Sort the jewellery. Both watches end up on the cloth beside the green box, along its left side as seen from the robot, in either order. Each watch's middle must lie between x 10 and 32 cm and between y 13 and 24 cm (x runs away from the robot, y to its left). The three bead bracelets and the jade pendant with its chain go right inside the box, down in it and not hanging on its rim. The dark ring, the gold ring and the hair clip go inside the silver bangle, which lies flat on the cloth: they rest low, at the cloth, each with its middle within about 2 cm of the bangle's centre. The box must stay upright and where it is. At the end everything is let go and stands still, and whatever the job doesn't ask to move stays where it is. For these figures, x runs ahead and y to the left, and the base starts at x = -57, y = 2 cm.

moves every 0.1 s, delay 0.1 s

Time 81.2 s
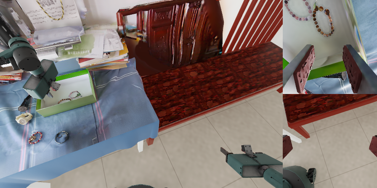C554 R602661287498577563600502501088e614615169 L389637346480598507491506401030e352565288 E500554

L452514452501486497500e454487452
L463517442500485494500e458490447
L476518438499485491500e464494445
L490516440498486490500e472498448
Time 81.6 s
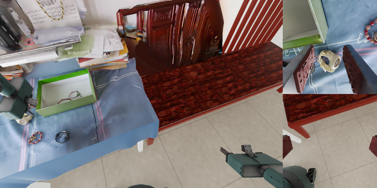C555 R602661287498577563600502502088e614615169 L372644323486599505512507401030e334560268 E500554

L501512447497487490500e480501455
L506508459498490491500e487503465
L505505476499494494500e493502478
L502502492e498501493
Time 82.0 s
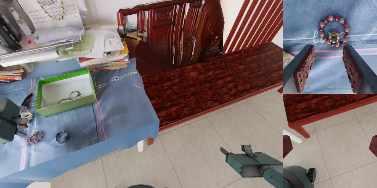C555 R602661287498577563600502502088e614615169 L372649301500600500530500405030e325560250 E500554

hold
hold
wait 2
L500510501e501503504
L501529502e503508509
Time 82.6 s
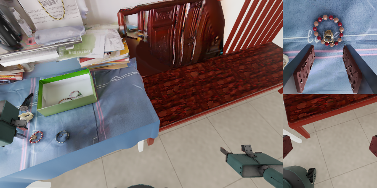C555 R602661287498577563600502502088e614615169 L372650302501600500531500405030e325561249 E500554

L502533501e504510510
L501517498e502506505
L500505498
hold
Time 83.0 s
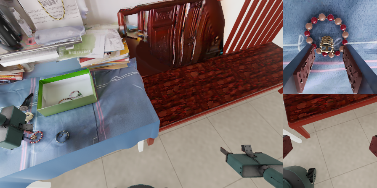C554 R602661287498577563600502502088e614615169 L372659301501600499531499405030e325563251 E500554

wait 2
L500501500
L500503500
L500504500
L500505500
L501505500
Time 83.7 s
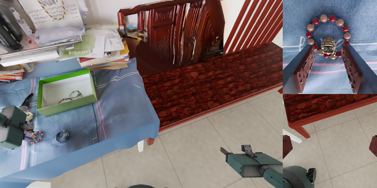C554 R602661287498577563600502502088e614615169 L372660302501600500531500405030e326564251 E500554

L501504499500501501500
L500504499
L500505500
L500505500
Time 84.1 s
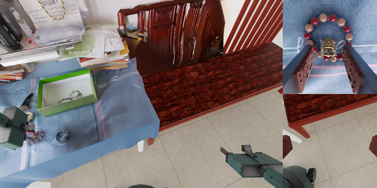C554 R602661287498577563600502502088e614615169 L372662302500600500530500405030e326564252 E500554

L500504500
L500502500
hold
hold
